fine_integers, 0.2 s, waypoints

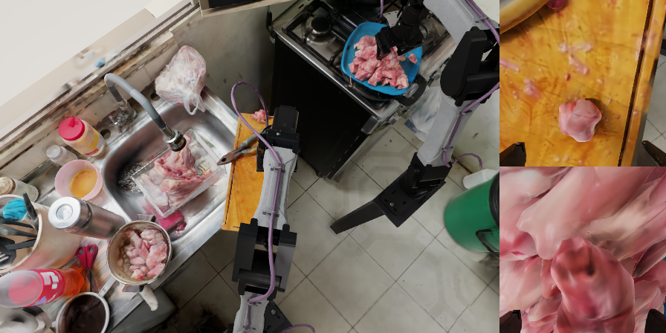R 330 -515 260, -1 1 -100, -43 -90 0, 60. L 297 -36 215, 13 -11 -99, -65 -76 0, 53. Camera 114 193 1064, 25 -19 -95, -63 -77 -1
33015,-51482,26006,-30600,6870,210,6047,29709,-3579,21497,28828,-10586,2471,5260

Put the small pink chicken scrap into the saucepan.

33010,-51479,26299,-30640,6767,151,6090,29740,-3451,17264,28984,-10354,2348,5337
